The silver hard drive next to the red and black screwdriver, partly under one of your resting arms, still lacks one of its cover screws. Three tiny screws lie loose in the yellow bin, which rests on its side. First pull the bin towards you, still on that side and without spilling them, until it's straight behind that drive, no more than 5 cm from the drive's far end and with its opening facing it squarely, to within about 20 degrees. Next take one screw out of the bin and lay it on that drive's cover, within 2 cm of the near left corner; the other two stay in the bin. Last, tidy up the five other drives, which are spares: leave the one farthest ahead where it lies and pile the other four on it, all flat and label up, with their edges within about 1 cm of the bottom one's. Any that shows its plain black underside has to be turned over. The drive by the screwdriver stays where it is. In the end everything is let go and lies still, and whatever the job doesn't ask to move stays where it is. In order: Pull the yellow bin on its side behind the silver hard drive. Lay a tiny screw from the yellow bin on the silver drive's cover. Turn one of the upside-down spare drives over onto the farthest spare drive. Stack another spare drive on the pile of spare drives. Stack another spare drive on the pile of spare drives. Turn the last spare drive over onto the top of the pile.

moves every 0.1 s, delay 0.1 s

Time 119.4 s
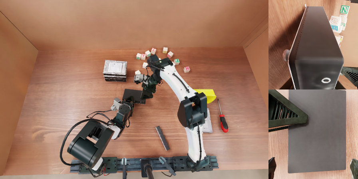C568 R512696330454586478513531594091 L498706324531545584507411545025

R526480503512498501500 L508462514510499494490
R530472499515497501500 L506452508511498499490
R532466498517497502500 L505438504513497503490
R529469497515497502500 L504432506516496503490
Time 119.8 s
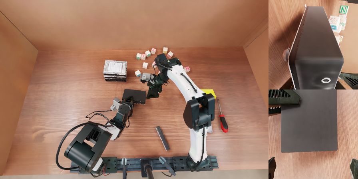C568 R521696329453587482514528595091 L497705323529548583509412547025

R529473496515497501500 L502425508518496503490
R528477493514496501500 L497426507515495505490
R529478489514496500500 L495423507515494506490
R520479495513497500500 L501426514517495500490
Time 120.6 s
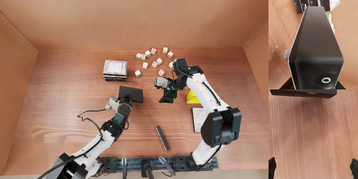C568 R538689322451587494513514598091 L493686319518548586526413543025

R509483498511497499500 L496432518517495497490
R511487493511497499500 L492434520515495500490
R518488483512497499500 L486430522513495504490
R517486487511498499500 L488430522515495502490
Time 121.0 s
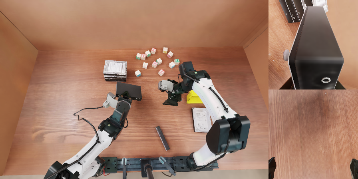C568 R542688318451587499512509599091 L490679322513547587531414541025

R516483489513497499500 L489423522517495501490
R515487490513497499500 L488430530515496504490
R518490487513497499500 L484436540512496508490
R515489491513497499500 L485443541511497508490
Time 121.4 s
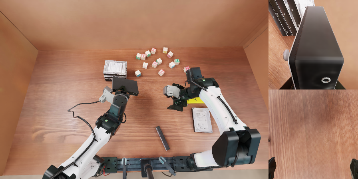C568 R548687313451587505513502599091 L485671327507545589537416539025

R509490496511497499500 L494455528511508526490
R503490500508497499500 L500461515511518544490
R501491502507498499500 L504462510511526558490
R501491503506498499500 L504460509512529565490
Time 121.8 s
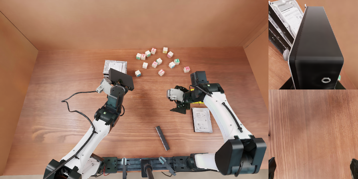C568 R550686310451586509512497599091 L482668334503545589563430533025

R501491502506498499500 L504459510512530569490
R501490502506498499500 L503458510513531570490
R501491502505499499500 L503458510513531571490
R501495502503500499500 L503458510513532572490
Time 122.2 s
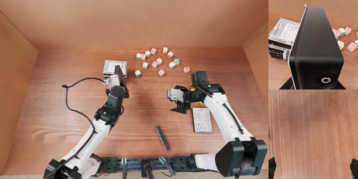C568 R550685310450586511511494599091 L483669333503546589599488503025

R501498502 L503458510513532572490
L503458510513532572490
L503458510513531571490
L503458510513531571490
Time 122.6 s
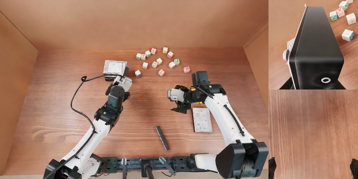C568 R551684311451586512510492599091 L483670333503546589577555469025

L497455523512521554490
L490451537512511538490
L485449544513503523490
L483451546513499516490
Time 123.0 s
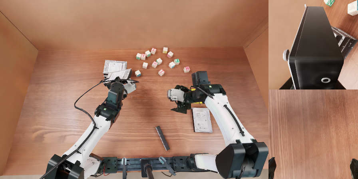C568 R551684311451587512510492599091 L481670338500546589529585456025

L484453548513497513490
L485455548513496512490
L486459548512495511490
L486462548512494511490
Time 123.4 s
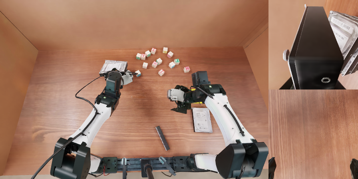C568 R551684311451587512510492599091 L475670352492545589513589456025

L487462547513494510490
L489466546512494512490
L490469545512493513490
L493466535512494510490
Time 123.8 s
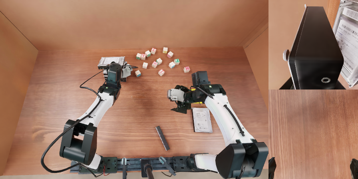C568 R551684311451587512510492599091 L472675365484543589501590457025

L495472521510496506490
L496474512508497502490
L498475511508497500490
L499479510508497499490
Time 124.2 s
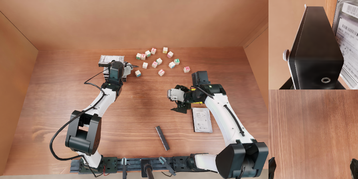C568 R551684311451586512510492599091 L471679367481543588495589455025

L499481509507498498490
L499480508507498498490
L499480507507498498490
L500482506507498498490
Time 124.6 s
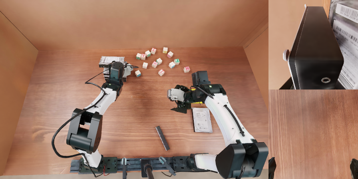C568 R551684311451586513510491599091 L471681368481544588495589454025

L500484506506498498490
L500483505506498498490
L500484505506499498490
L500484505506499498490
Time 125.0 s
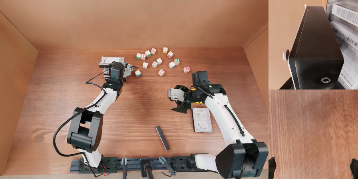C568 R551684311451586513510491599091 L471683368481545587495588453025

L500482505506499498490
L500481505506498498490
L500481505506498499490
L500481505506498499490
L500481505506498499490
L500481505506498499490
L500482505505498499490
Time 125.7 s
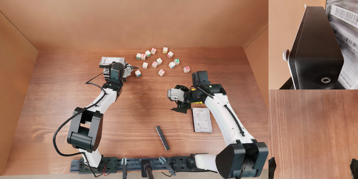C568 R551684311451586513510491599091 L471683368481544588495589454025

L500484504504498499490
L500484504504499499490
L500485504504499499490
L501485504504500499490
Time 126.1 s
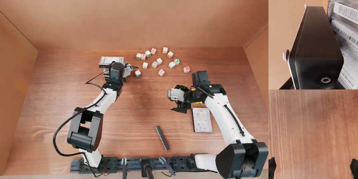C568 R551684311451586513511492599091 L471682368480543588495589455025

L501486504504500499490
L501487504503500499490
L501489503
L501493501
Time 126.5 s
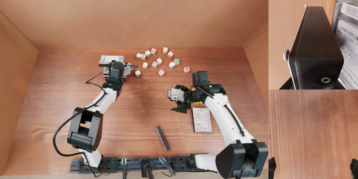C568 R551684311451586513511492599091 L471680369480541589496590457025

L500496499
L500498499
L500498499
L500498499
L500498499
L500498499
L500498499
L500498499
L500498499
L500498499
L500498499
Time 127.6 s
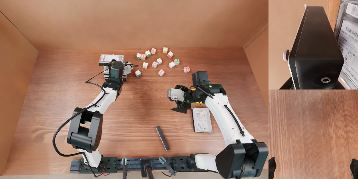C568 R551684311451586513511492599091 L471679370480541589496590458025

hold
hold
hold
hold
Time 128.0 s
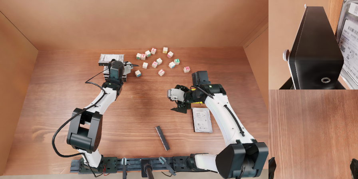C568 R551684311451586513511492599091 L471678369480540589496591458025

L502502499
L505503498
L506504497
L507504497
L506504497
L504504497
L502504498
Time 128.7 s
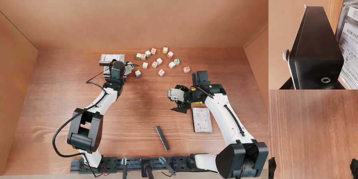C568 R551684311451586513511492599091 L472678369480540589496591458025

L502504498
L502504498
L502505498
L501505498
L501504498
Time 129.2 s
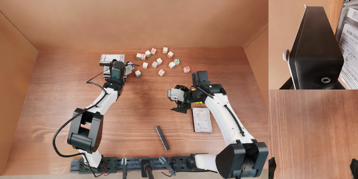C568 R551684311451586513511492599091 L472678369480540589496591458025

L500505498
L500505498
L499504498
L499505498
L500503499
hold
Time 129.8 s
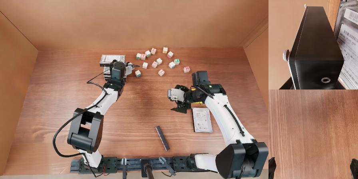C568 R551684311451586513511492599091 L473679369480541589496591458025

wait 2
L502506498497502498490
L504511496495503497490
L504514495494503497490
L504513495494503498490
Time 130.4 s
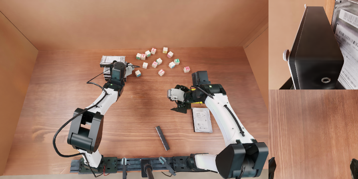C568 R551684311451586513511492599091 L473681368481543588497590456025

L503513495494502499490
L502513495494502499490
L502518494493503500514
L503524492491504502511
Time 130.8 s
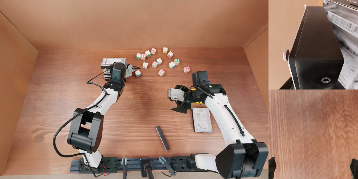C568 R551684311451586513511492599091 L473683367481547586497588452026

L503528490488506504518
L503533488486508507508
L504531489486510508510
L504528490488510509506
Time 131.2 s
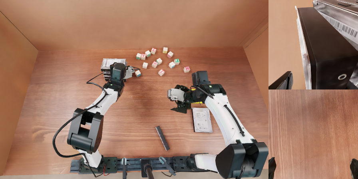C568 R551684311451586513511492599091 L473685365482551584494585448045

L506515486492509506500
L508502481496507504500
L506503475497505502500
L505507474496503502500
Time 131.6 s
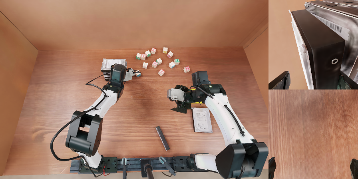C568 R551684311451586513511492599091 L475683361485551585488584447050

L499511471495502503500
L495510468494501503500
L490510465495501503500
L488512465495501502500
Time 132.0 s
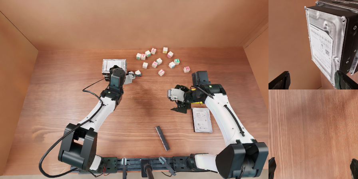C568 R551684311451586513511492599091 L474676354485547587488587452050

L487522463493501503500
L489528465492501503500
L490533469490502503500
L493534476490502503500
